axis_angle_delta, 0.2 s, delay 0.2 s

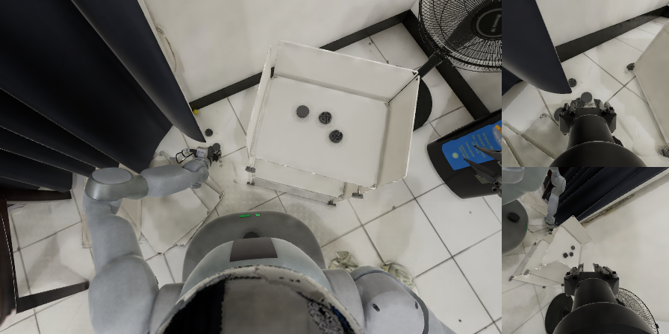R 257 -431 776, 74 51 -45, 56 -9 82, 30. L 532 171 47, 58 -13 -80, -23 -97 0, 53. Camera 136 5 1243, 24 -1 -97, -4 -100 0

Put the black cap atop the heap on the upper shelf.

right position: 0.0 0.0 0.0; rotation: 0.21 -0.84 -0.50 0.1
left position: 1.8 -0.7 -1.9; rotation: 0.13 0.19 0.97 0.1; gripper: 5.1
